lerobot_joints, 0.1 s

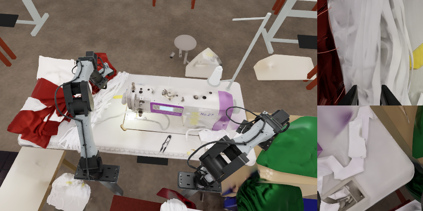R joints -52 78 64 -58 -6 -16, 195 -470 150, 27 -18 -95, -57 -82 -1, 97. L joints 12 132 115 -64 9 44, 483 322 70, 19 -12 -97, -55 -84 -1, 23. Camera -190 -45 964, 54 3 -84, 8 -100 2
{"right_j1.pos": -51.7, "right_j2.pos": 78.4, "right_j3.pos": 64.1, "right_j4.pos": -57.9, "right_j5.pos": -5.8, "right_j6.pos": -15.9, "right_grip.pos": 99, "left_j1.pos": 11.6, "left_j2.pos": 132.0, "left_j3.pos": 115.3, "left_j4.pos": -63.9, "left_j5.pos": 9.0, "left_j6.pos": 43.9, "left_grip.pos": 24}

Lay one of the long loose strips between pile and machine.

{"right_j1.pos": -51.7, "right_j2.pos": 78.4, "right_j3.pos": 64.1, "right_j4.pos": -58.0, "right_j5.pos": -5.8, "right_j6.pos": -15.9, "right_grip.pos": 100, "left_j1.pos": 11.5, "left_j2.pos": 132.5, "left_j3.pos": 115.7, "left_j4.pos": -64.4, "left_j5.pos": 9.5, "left_j6.pos": 44.2, "left_grip.pos": 23}
